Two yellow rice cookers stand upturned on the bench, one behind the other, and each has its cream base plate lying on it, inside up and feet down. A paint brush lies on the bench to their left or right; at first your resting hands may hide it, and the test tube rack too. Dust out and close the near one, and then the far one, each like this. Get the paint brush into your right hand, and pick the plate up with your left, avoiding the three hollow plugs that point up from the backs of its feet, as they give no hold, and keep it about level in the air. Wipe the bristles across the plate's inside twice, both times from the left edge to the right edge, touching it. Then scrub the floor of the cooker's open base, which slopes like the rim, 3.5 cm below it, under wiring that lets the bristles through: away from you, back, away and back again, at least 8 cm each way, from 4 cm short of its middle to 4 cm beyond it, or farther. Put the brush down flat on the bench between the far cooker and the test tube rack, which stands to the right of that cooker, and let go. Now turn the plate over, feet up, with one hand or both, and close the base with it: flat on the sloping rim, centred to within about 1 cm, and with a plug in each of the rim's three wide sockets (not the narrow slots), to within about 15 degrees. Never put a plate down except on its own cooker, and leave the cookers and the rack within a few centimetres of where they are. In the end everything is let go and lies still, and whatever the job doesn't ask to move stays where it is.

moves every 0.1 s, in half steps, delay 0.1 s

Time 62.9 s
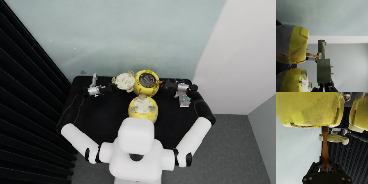C558 R542769439404507529472509404018e601731346 L463766433597495522495400500004e388747342

R499506524496512501490
R500504532496516502490e503510496
R501502542497520504490e503510496
R500500548495524507490
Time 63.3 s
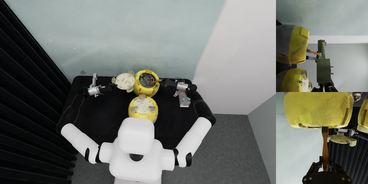C558 R542769445408507538462508408018e602732346 L463766433597495522495400500004e388747342

R496502549495524505490
R492500545497522504490
R493500537497518504490
R494500529496514502490
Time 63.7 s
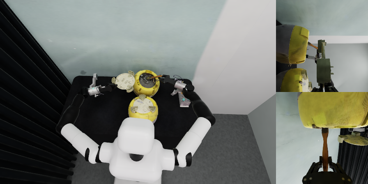C558 R543768456416505554446504416018e601732347 L463766433597495522495400500004e388747342

R494502517498508500490
R493502505
R495504495498498496490
R498504486498494496490
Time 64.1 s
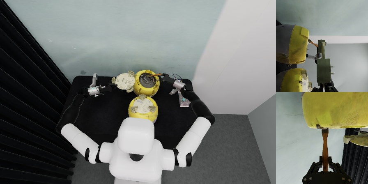C558 R542768459419505558442503419018e601731347 L463766433597495522495400500004e388747342

R500508472497488494490
R503510461499484492490
R506510451498478488490
R503510443498476488490
